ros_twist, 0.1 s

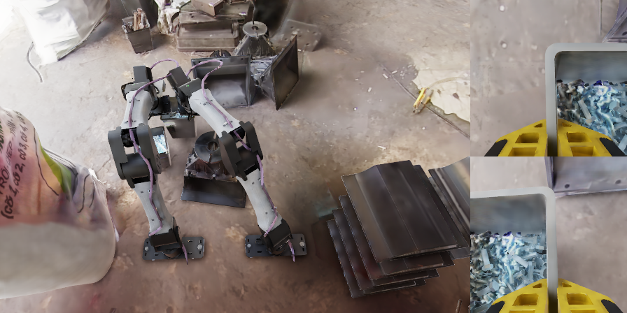R 481 106 152, 51 6 -86, 2 -100 -6, 4. L 491 225 141, 49 -7 -87, 3 -99 10, 4. Camera -193 -42 921, 51 0 -86, -2 -100 -1

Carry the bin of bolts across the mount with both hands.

right_twist: {linear: {x: -0.001, y: 0.003, z: -0.010}, angular: {x: 0.00, y: 0.00, z: 0.00}}
right_gripper: {position: 0.000}
left_twist: {linear: {x: 0.002, y: -0.001, z: -0.011}, angular: {x: 0.00, y: 0.00, z: 0.00}}
left_gripper: {position: 0.000}
